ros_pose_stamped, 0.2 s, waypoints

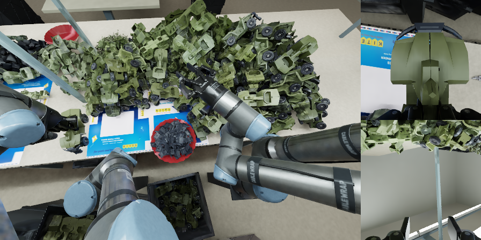R 402 -36 400, 75 66 -1, -66 75 0, 52. L 265 446 211, 1 1 -100, -23 97 0, 16. Camera 70 2 759, 37 -4 -93, -6 -100 2
right_pose: {position: {x: 0.4023, y: -0.0355, z: 0.4005}, orientation: {x: -0.250, y: 0.665, z: 0.247, w: 0.659}}
right_gripper: {position: 0.0520}
left_pose: {position: {x: 0.2652, y: 0.4464, z: 0.2108}, orientation: {x: -0.115, y: 0.993, z: 0.003, w: 0.004}}
left_gripper: {position: 0.0165}

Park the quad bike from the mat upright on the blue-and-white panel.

right_pose: {position: {x: 0.4099, y: -0.0449, z: 0.4059}, orientation: {x: -0.241, y: 0.665, z: 0.241, w: 0.664}}
left_pose: {position: {x: 0.2618, y: 0.4663, z: 0.1034}, orientation: {x: -0.026, y: 1.000, z: 0.002, w: 0.007}}
left_gripper: {position: 0.0002}
